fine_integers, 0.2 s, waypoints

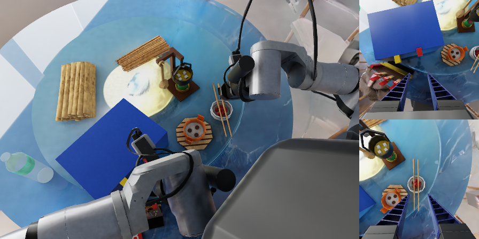R 313 -403 163, 32 -27 -91, -65 -76 0, 49. L 314 -42 199, 47 -8 -88, -17 -99 0, 50. Camera 161 37 825, 31 -34 -89, -74 -67 0
31348,-40330,16260,27513,-10120,6030,4939,31396,-4233,19942,29978,-2497,7522,4962

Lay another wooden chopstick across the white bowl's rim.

done
